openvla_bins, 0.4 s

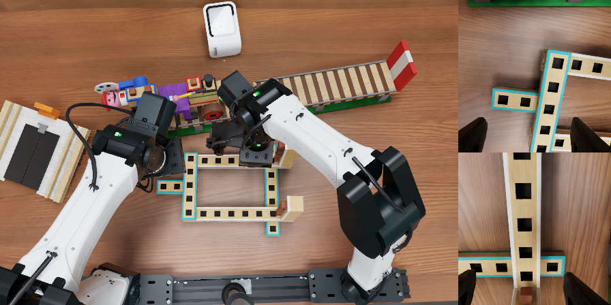R 55 0 858, -2 32 95, 5 -94 32, 57. L -132 21 801, 9 11 99, 98 -18 -7, 56. Camera 910, 1 -31 -95

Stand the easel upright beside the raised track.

127 131 138 127 129 126 142 127 128 129 128 126 128 142
